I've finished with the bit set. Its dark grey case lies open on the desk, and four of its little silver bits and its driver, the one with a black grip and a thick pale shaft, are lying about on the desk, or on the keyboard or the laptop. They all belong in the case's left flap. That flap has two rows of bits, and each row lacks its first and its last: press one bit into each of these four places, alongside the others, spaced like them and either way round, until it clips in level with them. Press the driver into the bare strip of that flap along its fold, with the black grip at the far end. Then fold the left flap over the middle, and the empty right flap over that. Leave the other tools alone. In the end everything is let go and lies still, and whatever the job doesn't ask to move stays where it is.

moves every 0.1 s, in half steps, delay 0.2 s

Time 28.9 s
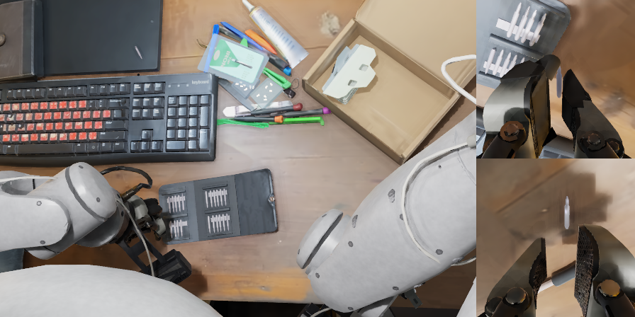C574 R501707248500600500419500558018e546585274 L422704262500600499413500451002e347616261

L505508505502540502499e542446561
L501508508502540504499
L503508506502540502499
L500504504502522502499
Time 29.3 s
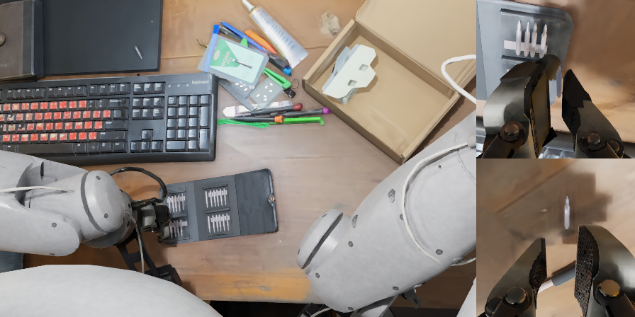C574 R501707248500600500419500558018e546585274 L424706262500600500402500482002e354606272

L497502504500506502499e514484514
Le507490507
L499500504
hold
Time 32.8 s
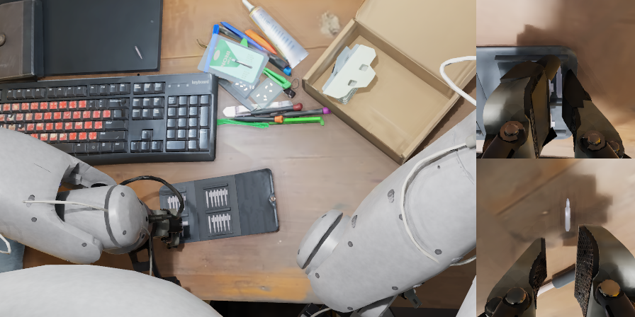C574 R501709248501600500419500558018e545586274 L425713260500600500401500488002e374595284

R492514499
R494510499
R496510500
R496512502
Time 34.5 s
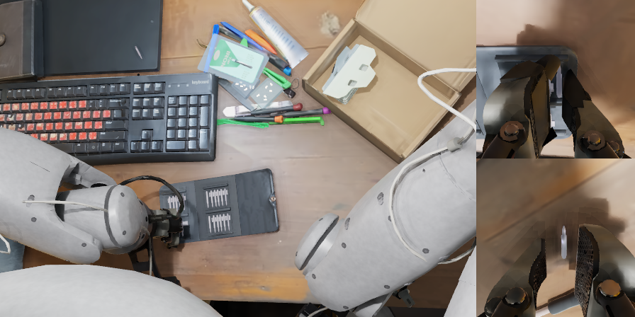C574 R500714247501600500419501558018e543591275 L425713260500600500401500488002e374595284

R500500500500500500504
R500500500500500500509
R500498500500500500507
R504498498
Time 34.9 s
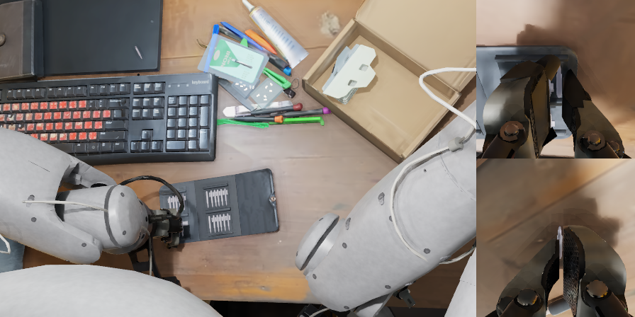C574 R499714247500600500418500558007e544591275 L425713260500600500401500488002e374595284

R504498498
R504500498500500498493
R502500498500500500493
hold
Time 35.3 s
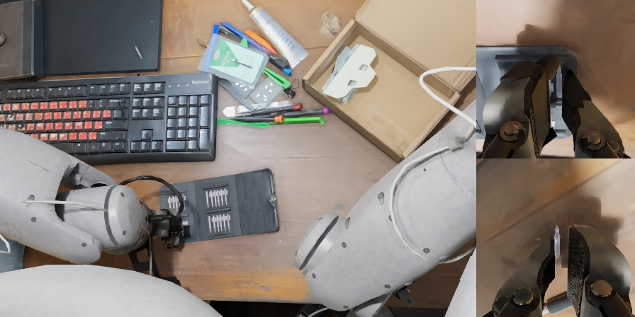C574 R500713247501600500418501558001e544591275 L425713260500600500401500488002e374595284

hold
hold
hold
R500500500500500500516
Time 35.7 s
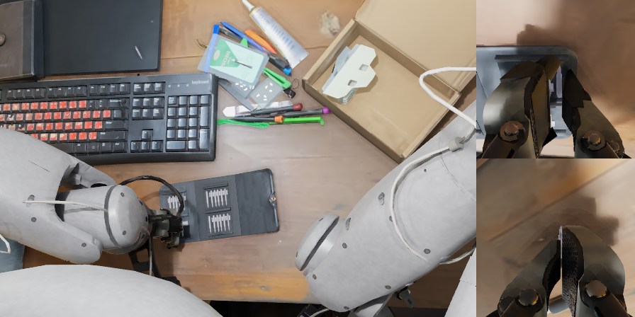C574 R500713247500600499418501558000e544591275 L425713260500600500401500488002e374595284

R500500500500500500516
R500500500500500500513
hold
hold
hold
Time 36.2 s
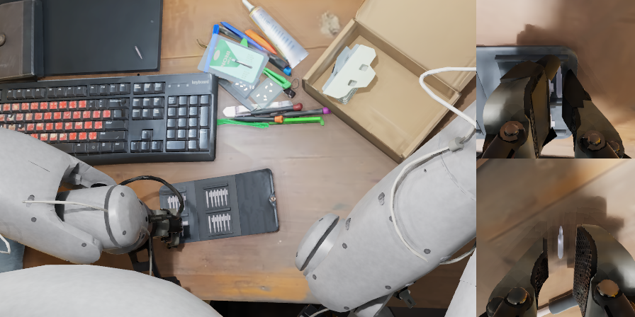C574 R500713247500600499418501558016e544591275 L425713260500600500401500488002e374595284

R500502500
R500504500
hold
hold
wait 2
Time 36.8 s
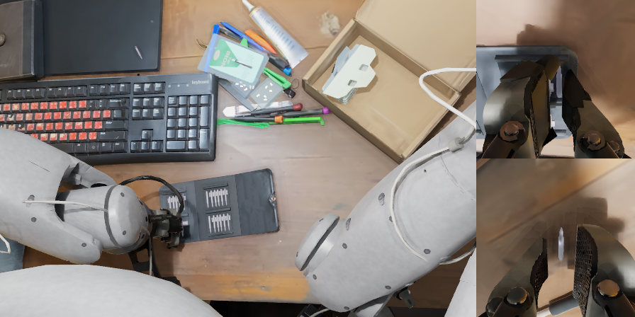C574 R500714247500600500418501558016e543591275 L425713260500600500401500488002e374595284

hold
hold
R500502500
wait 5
R500502500500500500484
R500502500500500500484
R498500502500500500493
hold
hold
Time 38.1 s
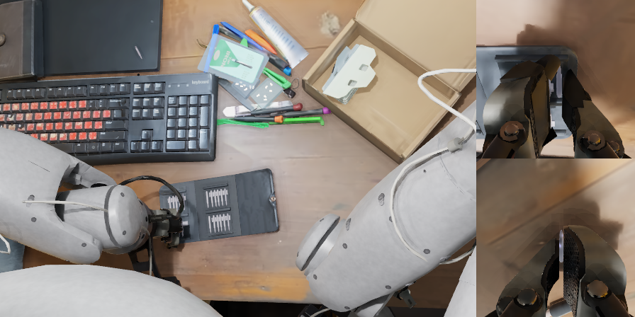C574 R500714247500600499418501558002e543591275 L425713260500600500401500488002e374595284

hold
hold
L500500500500500500514
L500500500500500500508
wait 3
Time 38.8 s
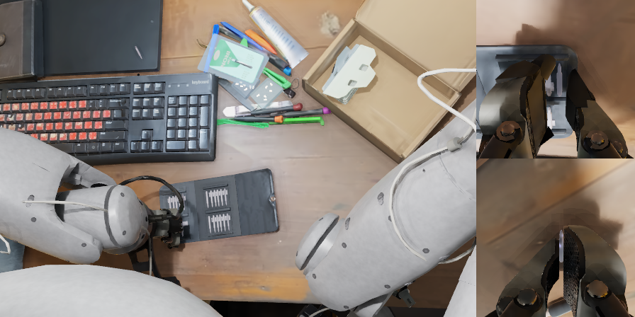C574 R500714247501600499418501558002e543591275 L425713260500600500401500488007e374595284

hold
R500498500
R500496500
R500494498 L500498500
R500494498 L500496500
R502494500 L500482500e507476505
R502492500 L500470502e507466507
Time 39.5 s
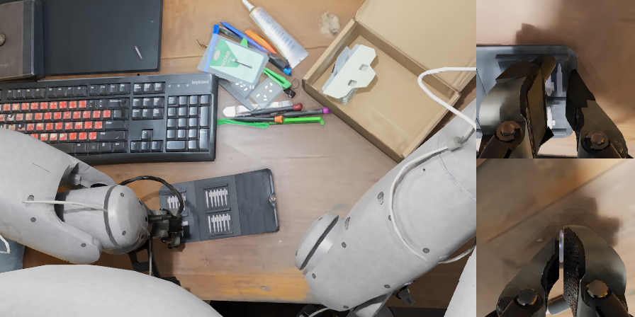C574 R500713247500600499418501557002e543590275 L425712260500600500401500488008e374592285

R480478504500494500499 L496464531502500500510
R461462511500490500499 L491464554502496500509
R448454519502488502499 L489464570502492500506
R465470512502490502499 L494476551502494500500
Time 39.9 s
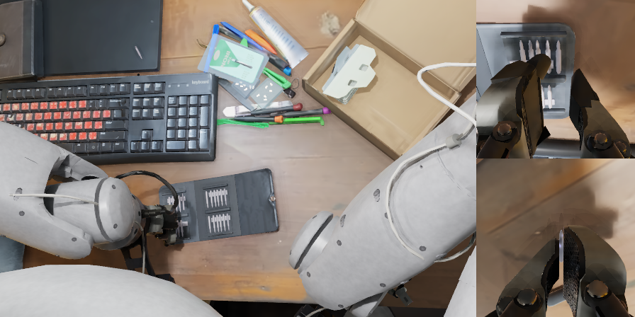C574 R496709248501600499416502555002e542588276 L424706264500600499401499487016e373587285

R459480513502490500499 L493484557504494500500
R447480515500488500499 L490486564502494500500e504462500
R434478522502486502499 L486484582504492501500e506458499
R456486516502492500499 L489488560
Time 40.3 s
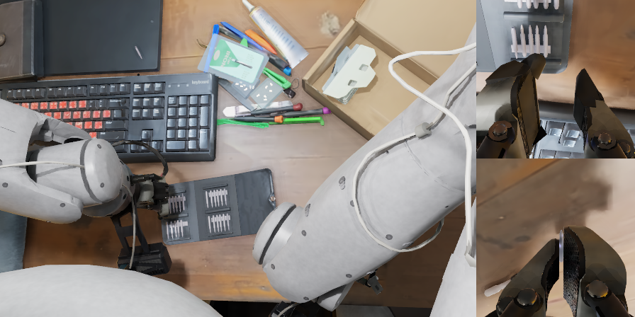C574 R487704250501600499412501548002e536585278 L423702275500600499402500482017e370580284

R454490516500492502499e477506507 L489492558502496502500
R446490517500488500499e471508508 L486494564500494500500
R434488520500488502499 L484492583504492500500
R451492514500490502499 L487494558502494502500e510482501
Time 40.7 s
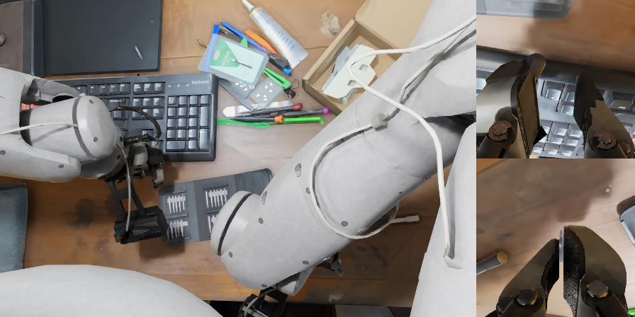C574 R477701254502600499409502542002e529584280 L421700287500600499402500478017e371575284

R453496514502492500499 L489496556502494502500e516484502
R443498515500490500499 L488498566502494500500
R432496519500486502499 L484496583502494500500
R453498514500492500499 L489498558502496502500
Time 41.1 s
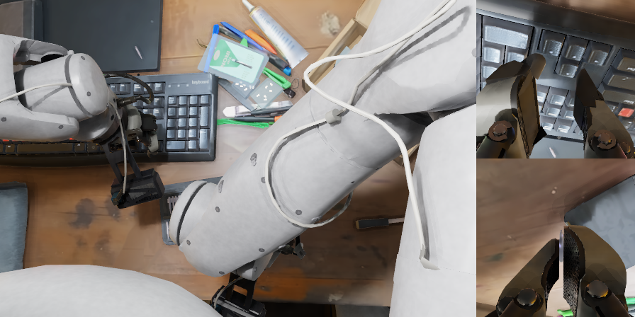C574 R467700257501600500406501535002e522585281 L419699299500600499403500474017e372573285

R451500514500490500499 L491500556504494501500
R440502518500488500499e458518501 L489502560500492500500
R430502521502488502499e452516500 L485502570502492502500
R430506517500486502499 L487504570502492502500
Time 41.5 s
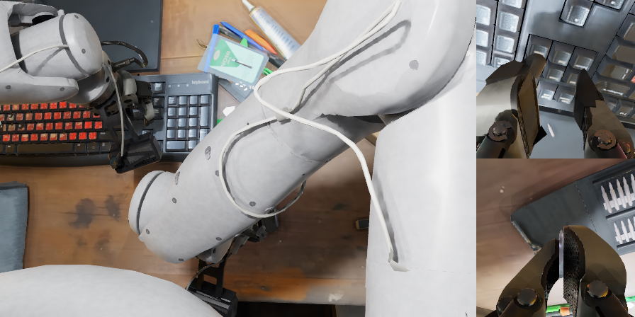C574 R456699261502600500404502528002e513586282 L416699311500600499405500469017e374574285

R430508519500482500499 L489506570500492500500
R447506515500488500499 L489504554502492500500
R447508513500488502499 L488506552502492502500
R441512515500482502499e442502489 L491508554500490500500
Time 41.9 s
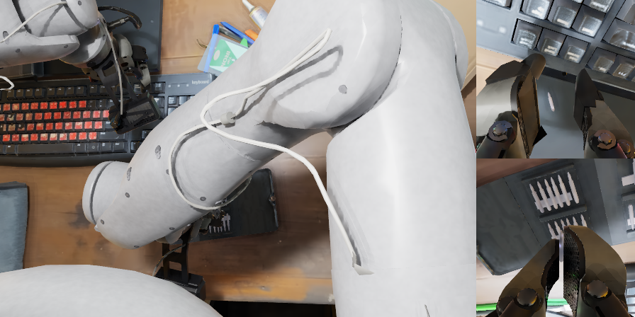C574 R443700265501600500402501518002e503589281 L414700324500600500407500464017e378577286

R459508511500488500499e453492492 L491506541502494502500
R469510514504488498499 L492508533502494502500
R468514514502486500499 L494510535500492500500
R473512507500488500499 L492506531500492500500
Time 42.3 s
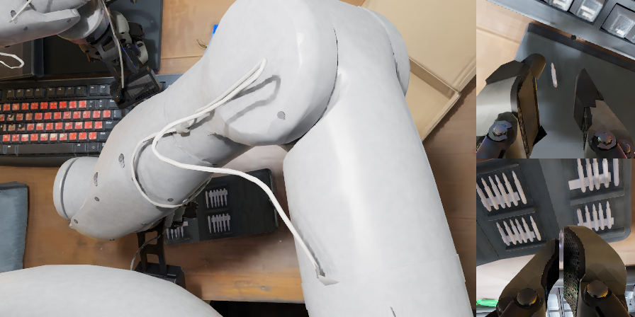C574 R434702267501600500400501508002e495590279 L413701332500600500409500459017e380580287

R479512507500490500499 L493508523500494502500
R479512507500488500499e468498490 L495508521500494502500
R480512504500490500499e468496490 L497508521502494502500
R485508508502492500499 L496506517502494500500
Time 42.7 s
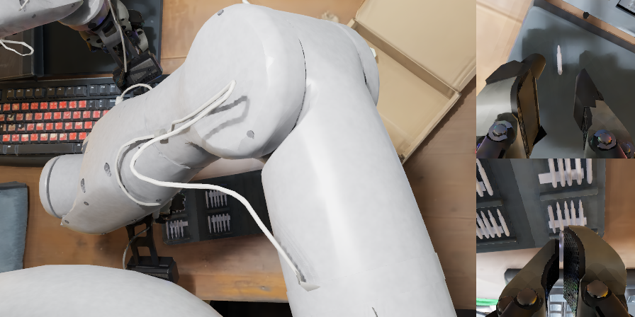C574 R429704269500600499400500499002e490591278 L412703337500600500411500455017e383584287

R489508507502492500499 L499504508
R490510503502492500499
R492510501500494498499
R492510501500492498499 Le512496500
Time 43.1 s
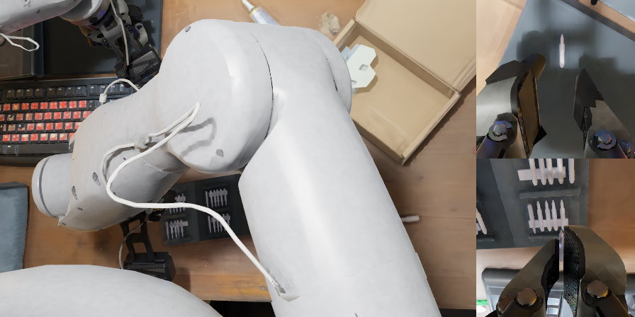C574 R426706270500600500400500493002e486591276 L411703339500600500412500452017e384586287

R491510505500492500499 Le512496502
R494508503 L496498502
R498504502
hold
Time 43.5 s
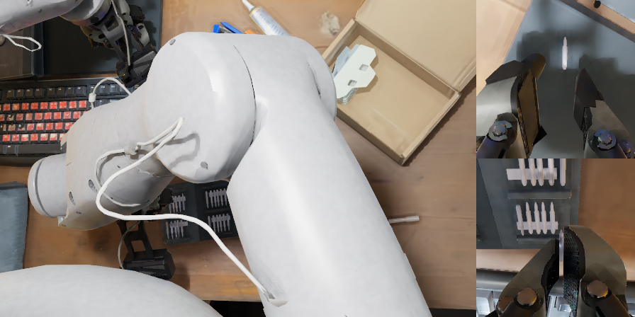C574 R424707271501600500401501489002e483592275 L411704339500600500412500452017e385585287

hold
hold
hold
hold
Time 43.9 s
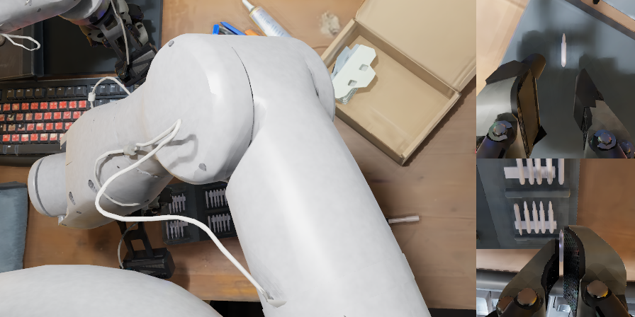C574 R424707271501600500401501489002e483592275 L411703339500600500412500452017e385585287

hold
R500506498
R500512498
R502510498
R502510500
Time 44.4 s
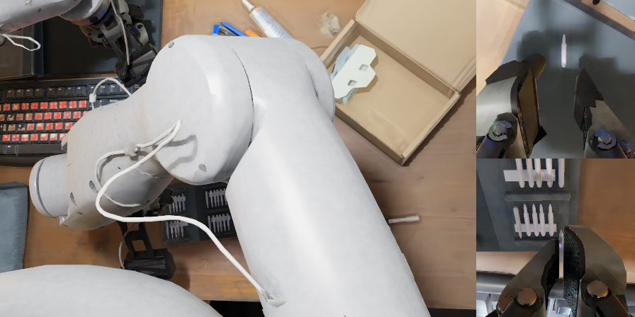C574 R424708270501600500401501489002e483593275 L411703339500600500412500452017e385585287

R500512500
R500510500
R500510498
R500512500
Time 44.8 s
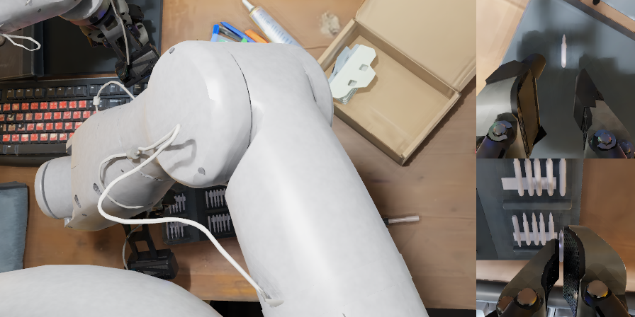C574 R424711270501600500401501489002e483595275 L411703339500600500412500452017e385585287

R500512500
R500508500e506516501
R500508500e506516501
R500508500
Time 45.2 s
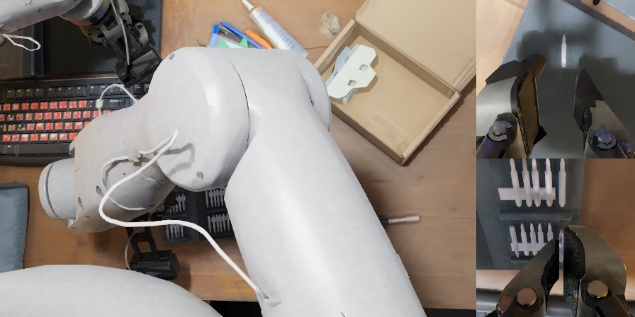C574 R424712270501600500401501488002e482596274 L411703339500600500412500452017e385585287

R500506502
R500504502
hold
R500504502
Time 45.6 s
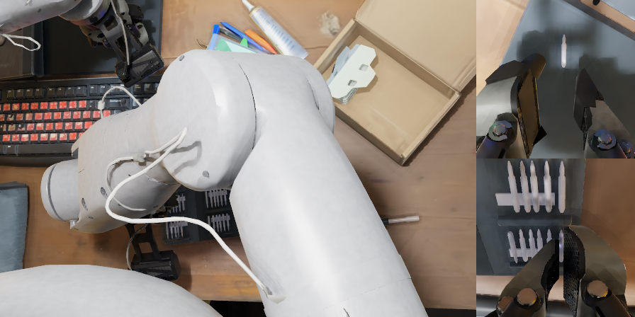C574 R424713270501600500401501489002e483598274 L411703339500600500412500452017e385585287

R500504502
R500500500
hold
R500498500
R502496500
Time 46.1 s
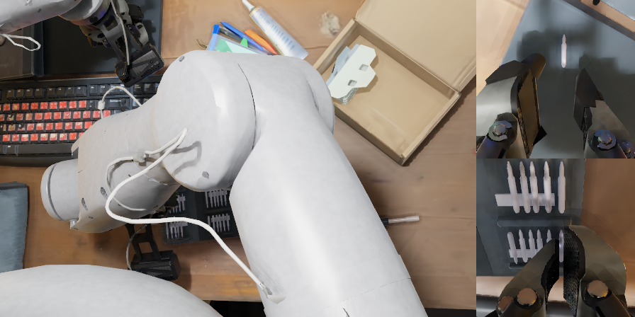C574 R424714270501600500401501489002e483598274 L411703339500600500412500452017e385585287

hold
hold
hold
hold
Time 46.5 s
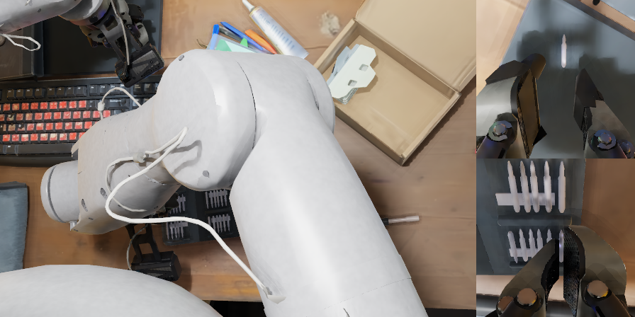C574 R424713269501600500401501488002e483598274 L411703339500600500412500452017e385585287

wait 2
L500506498
L498510496
L498510496
L498510496
L496512497
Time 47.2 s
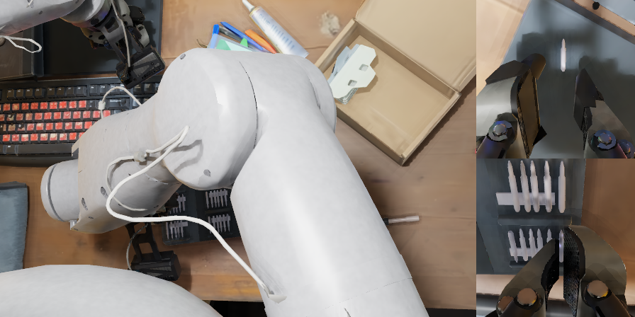C574 R424713270501600500401501489002e483598275 L411705338500600500412500452017e385586287

L498510496
L498512498
L498514500
L498510500
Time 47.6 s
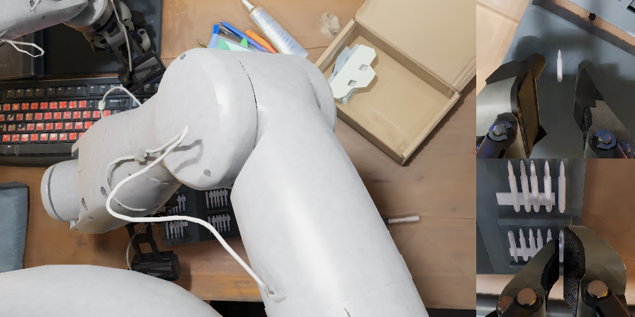C574 R424713270501600500401501489002e483598275 L411707338500600500412500452017e385587287

L498506502
L498506502
L498508500
L498506500
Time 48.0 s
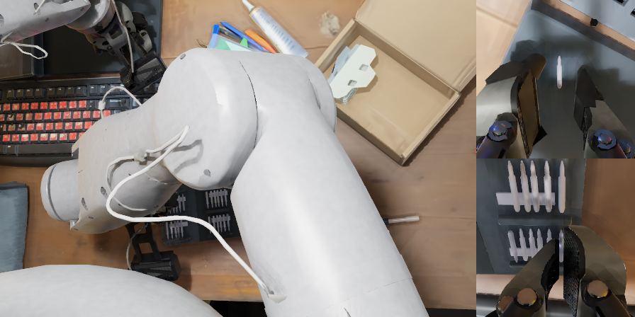C574 R424713270501600500401501489002e483598275 L411708338500600500412500452017e385589287

L498504502
L498504502
L498504500
L498504500
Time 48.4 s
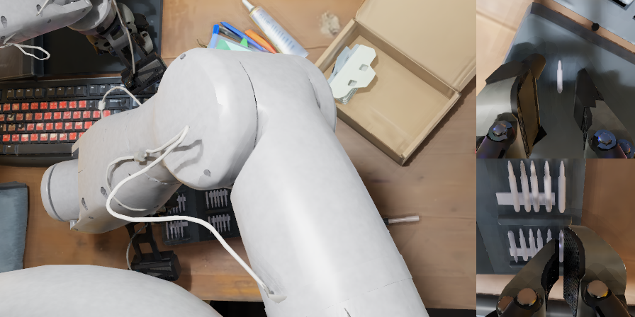C574 R424713270501600500401501489002e483598275 L411709338500600500412500452017e386589287

L498504500
L498504500
L498504500
L498506502
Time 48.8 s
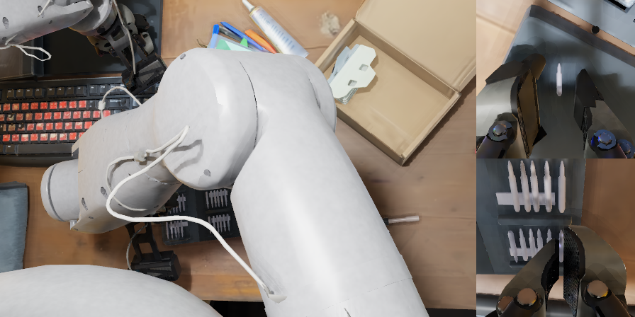C574 R424713270501600500401501489002e483598275 L411710338500600500412500452017e386590287

L500500500
L500500500
hold
hold
hold
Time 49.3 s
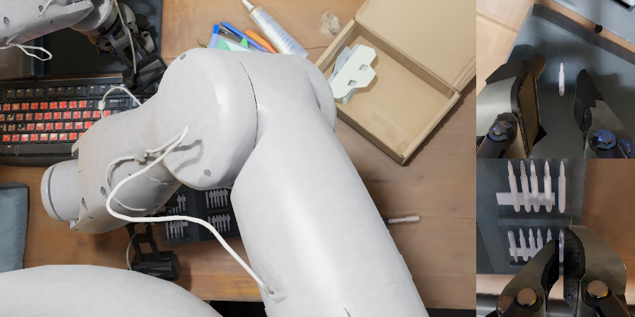C574 R424713270501600500401501489002e483598275 L411710338500600501412500452017e386590287

L498504500
L498504500
hold
hold
hold
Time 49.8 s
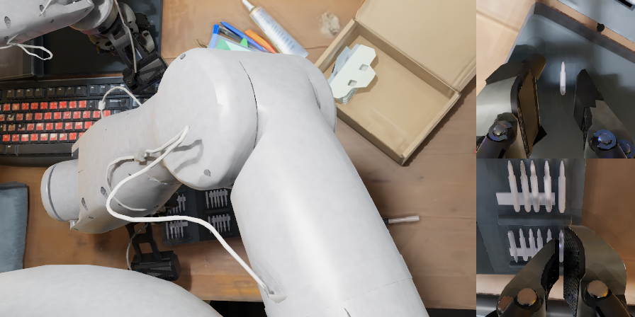C574 R424713270501600500401501489002e483598275 L411710338500600500412500452017e386590287

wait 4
L498504498500500500482
L498504498498500502482
L500502498498500502492
hold
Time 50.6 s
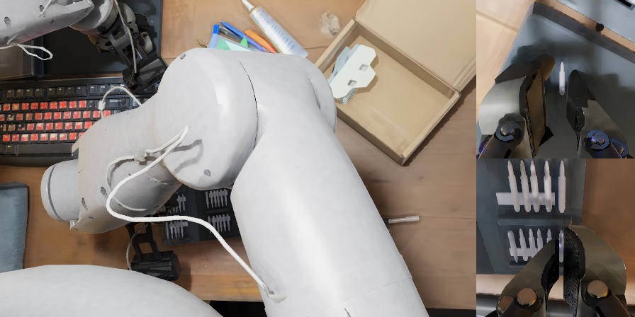C574 R424713270501600500401501489002e483598275 L411710338500600500412500452002e386590287

hold
hold
R500500500500500500514
R500500500500500500509
R500500500500500500505
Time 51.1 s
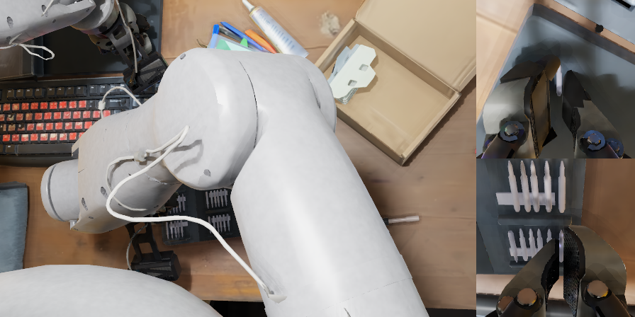C574 R424713270501600500401501489004e483598275 L411710338499600500412499452002e387591287

hold
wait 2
L498498498
L498498498
R500498500 L500496500
